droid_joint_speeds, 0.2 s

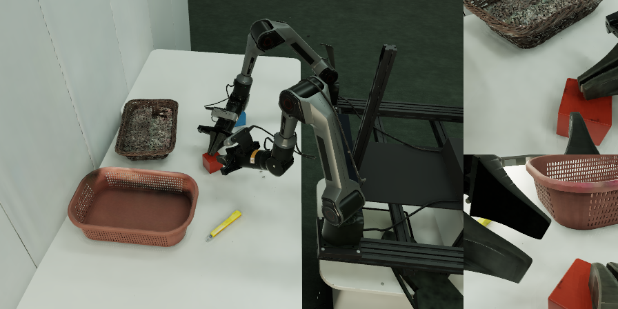R joints 20 136 -56 -56 -67 12, 364 0 65, 31 92 -25, 95 -32 -3, 4. L joints -45 118 -29 -11 -59 3, 317 40 88, 74 -51 -44, -57 -82 -1, 39. Camera 215 966 968, 6 -73 -69, -100 -9 1

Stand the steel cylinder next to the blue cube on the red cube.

[0.00, 0.07, -0.03, 0.01, -0.03, -0.03, 0.99, 0.00, 0.00, 0.00, 0.00, 0.00, 0.00, 0.62]
